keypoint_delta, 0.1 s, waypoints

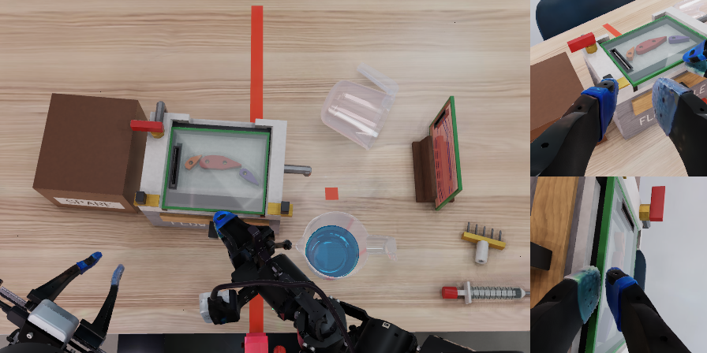R -60 774 181, -64 24 73, -8 -96 26, 4. L -178 685 107, 50 15 85, 84 18 -52, 23. Camera 896, 0 96 29, 100 0 0

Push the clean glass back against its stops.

R500501508500493502500502499 L500500500504501498496499502
